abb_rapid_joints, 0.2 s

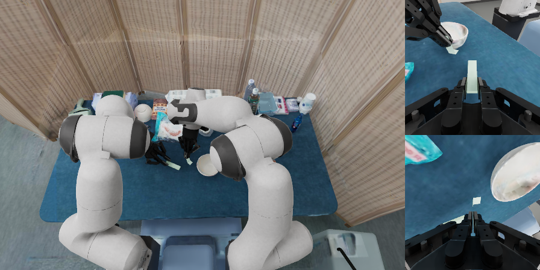R joints 20 29 6 -110 18 112 11, 427 36 95, -53 13 -84, -59 -77 25, 2. L joints -20 31 27 -129 -60 102 119, 406 141 59, -31 -76 -57, -93 38 1, 18. Camera -89 -47 1122, 52 1 -85, 3 -100 1
T_ROB_R: MoveAbsJ [19.8,29.4,6.4,-109.9,18.5,111.7,11.2], vmax, fine, tool0;
T_ROB_R: g_MoveTo 2.0;
T_ROB_L: MoveAbsJ [-19.8,30.6,27.0,-129.1,-60.2,102.4,119.1], vmax, fine, tool0;
T_ROB_L: g_MoveTo 17.5;

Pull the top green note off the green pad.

T_ROB_R: MoveAbsJ [19.6,32.2,6.2,-108.3,18.1,112.6,10.6], vmax, fine, tool0;
T_ROB_R: g_MoveTo 0.0;
T_ROB_L: MoveAbsJ [-19.1,33.1,25.9,-127.5,-61.6,102.7,120.1], vmax, fine, tool0;
T_ROB_L: g_MoveTo 0.3;
